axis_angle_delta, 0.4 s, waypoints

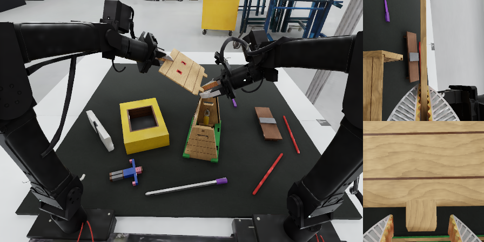R 324 -59 235, 14 85 -51, 98 -18 -3, 39. L 394 57 304, 43 -80 -42, -8 -50 86, 4. Camera -208 -4 563, 76 3 -65, 4 -100 0

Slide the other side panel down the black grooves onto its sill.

right position: 0.0 0.0 0.5; rotation: 0.68 -0.66 0.31 1.0; gripper: 4.0
left position: 0.0 0.0 0.0; gripper: 0.0
